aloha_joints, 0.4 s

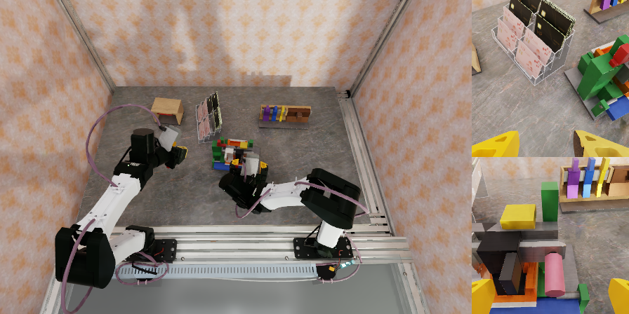R joints 63 100 44 10 64 44, 289 -54 105, 94 -13 -32, -13 -99 0, 81. L joints -5 62 39 -14 19 13, 320 200 176, 69 -43 -58, -52 -85 0, 38. Camera -164 10 953, 49 -1 -87, -1 -100 1
[-0.087, 1.085, 0.686, -0.240, 0.328, 0.229, 0.41, 1.106, 1.747, 0.763, 0.170, 1.112, 0.763, 0.88]

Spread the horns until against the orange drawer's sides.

[-0.087, 1.085, 0.686, -0.240, 0.328, 0.229, 0.41, 1.068, 1.758, 0.757, 0.224, 1.054, 0.712, 0.87]
